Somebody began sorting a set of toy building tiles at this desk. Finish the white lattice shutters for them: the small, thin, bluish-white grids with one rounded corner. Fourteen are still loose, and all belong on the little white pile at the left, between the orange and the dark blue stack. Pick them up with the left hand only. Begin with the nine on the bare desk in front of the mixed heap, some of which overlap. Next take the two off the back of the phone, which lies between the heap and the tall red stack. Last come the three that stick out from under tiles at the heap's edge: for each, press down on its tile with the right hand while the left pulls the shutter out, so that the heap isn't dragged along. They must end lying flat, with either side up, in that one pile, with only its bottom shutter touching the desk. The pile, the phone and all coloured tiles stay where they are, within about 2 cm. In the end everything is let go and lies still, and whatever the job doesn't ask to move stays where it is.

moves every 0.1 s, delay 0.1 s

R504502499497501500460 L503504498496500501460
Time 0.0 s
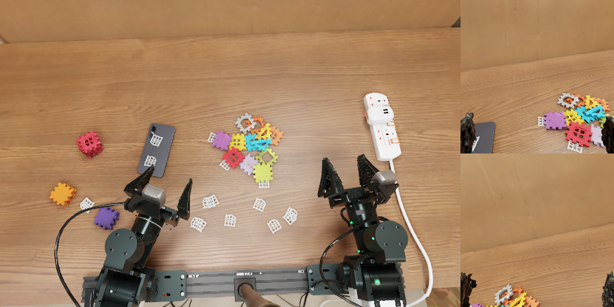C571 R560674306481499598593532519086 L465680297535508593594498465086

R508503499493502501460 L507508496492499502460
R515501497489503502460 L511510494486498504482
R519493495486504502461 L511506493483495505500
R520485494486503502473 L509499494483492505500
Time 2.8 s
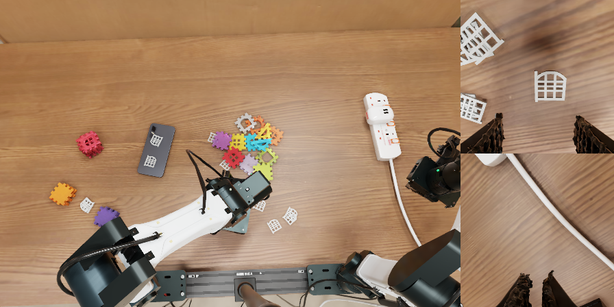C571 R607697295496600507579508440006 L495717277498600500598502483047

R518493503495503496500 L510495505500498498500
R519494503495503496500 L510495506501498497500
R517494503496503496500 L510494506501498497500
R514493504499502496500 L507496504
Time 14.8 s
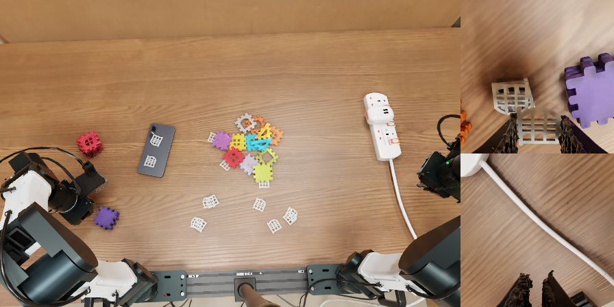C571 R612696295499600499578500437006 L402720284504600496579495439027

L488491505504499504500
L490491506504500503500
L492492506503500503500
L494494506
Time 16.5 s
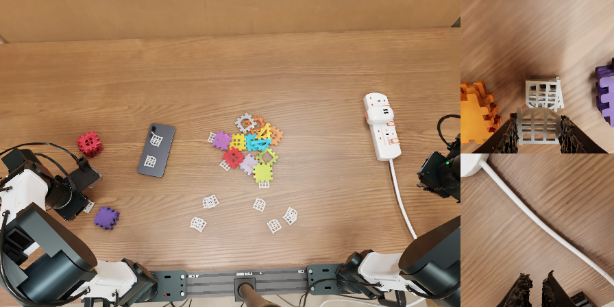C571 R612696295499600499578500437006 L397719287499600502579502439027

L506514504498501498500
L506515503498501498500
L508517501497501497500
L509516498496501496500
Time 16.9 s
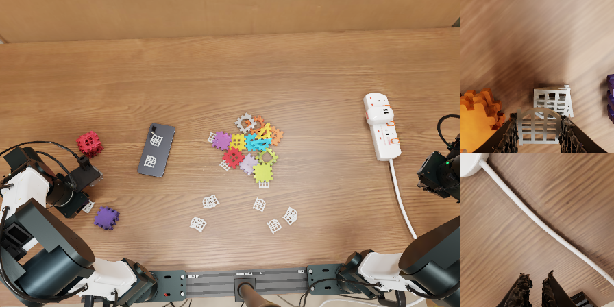C571 R612696295499600499578500437006 L397721289498600503578503438027

L510513497496501496500
L509511497497500497500
L509510497497500497500
L509510497497500497500
L509511497497500497500
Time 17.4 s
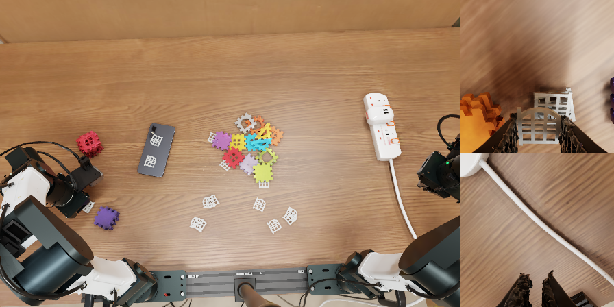C571 R612696295499600499578500437006 L397722289498600502578503438027

L508510497497500497500
L507507496498500498500
L505505496
L504504496
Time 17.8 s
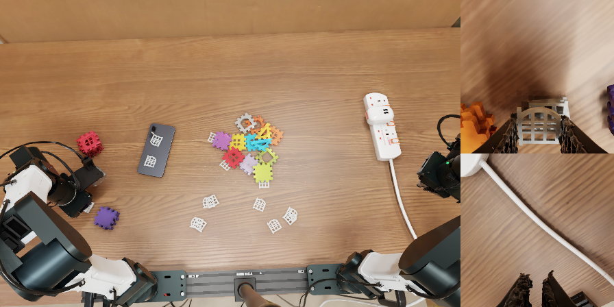C571 R612696295499600499578500437006 L398723289500600500578500437027

L503502498
L502501499
hold
hold
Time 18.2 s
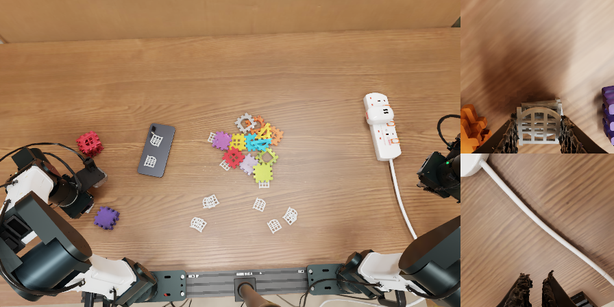C571 R612696295499600499578500437006 L399724289501600500578499437027

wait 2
L500500500500500500520
L500500500500500500520
L500500500500500500511
hold
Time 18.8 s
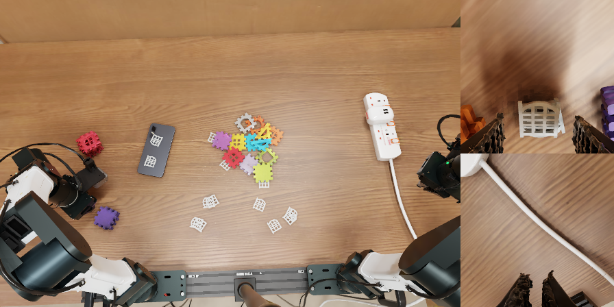C571 R612696295499600499578500437006 L399724289501600500578499437046

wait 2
L498495502502500501500
L497490504503500502500
L496485505505500504500
L494480507506500505500
L502476505506500504500
L512476502504500503500
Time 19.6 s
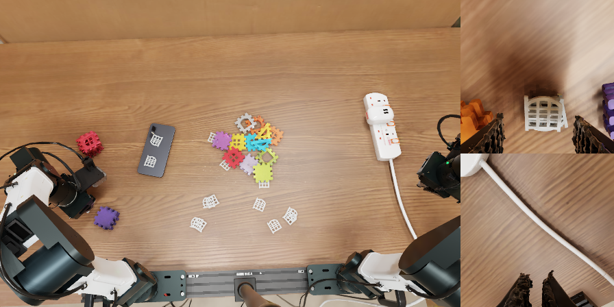C571 R612696295499600499578500437006 L398722289498600502578503437046

L525481498503499501508
L533487495502498500508
L537492493501496499500
L538493493501495498500
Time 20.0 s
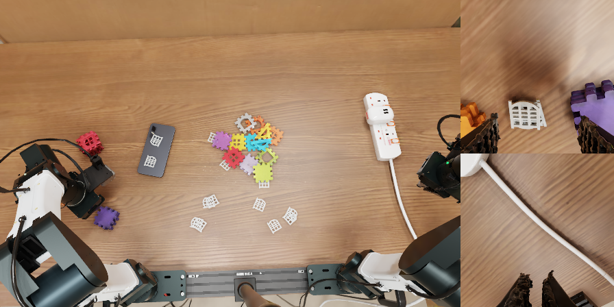C571 R612696295499600499578500437006 L407718289497600505577506436053

L537494492501495498500
L537494493502494498500
L538495493502494498500
L539495493502494498500
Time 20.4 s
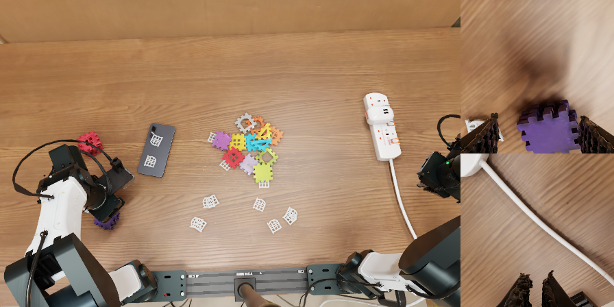C571 R612696295499600499578500437006 L420717287498600504578504437053

L539496493502493497500
L538496493502492497500
L538496493502492497500
L539496492501492497500
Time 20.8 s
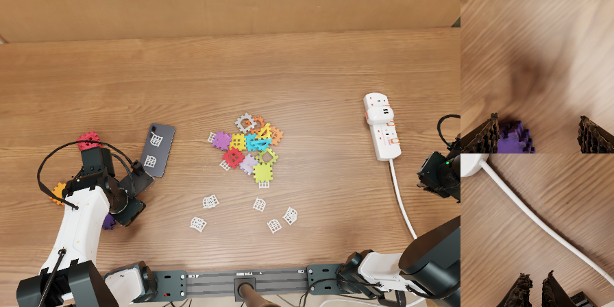C571 R612696295499600499578500437006 L433717285500600505578504438053

L539496492501492496500
L538497492501491496500
L538497492501491496500
L538497492501491496500
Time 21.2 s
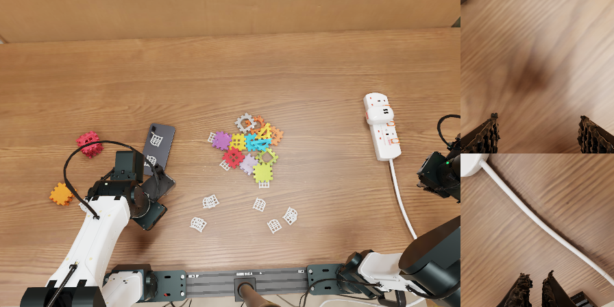C571 R612696295499600499578500437006 L447717283502600506579502439053

L538497492501490497500
L538497492501490497500
L537498492501490497500
L536500494501490497500
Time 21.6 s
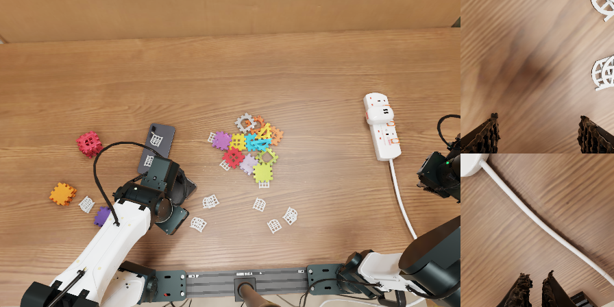C571 R612696295499600499578500437006 L460717280504600506580500441053

L523500497501491498500
L519502497500491499500
L520503499501493499500
L521504499501495499500
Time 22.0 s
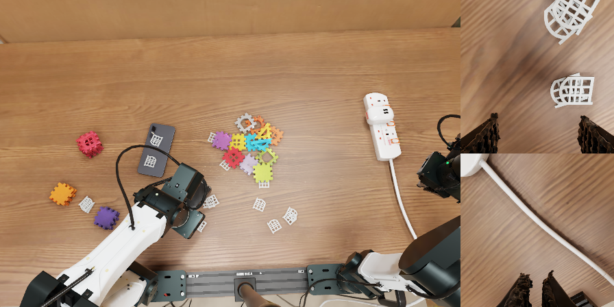C571 R612696295499600499578500437006 L470717278506600507583499444053

L513502500501495499500
L510502501501495500500
L509503502501496500500
L509504501
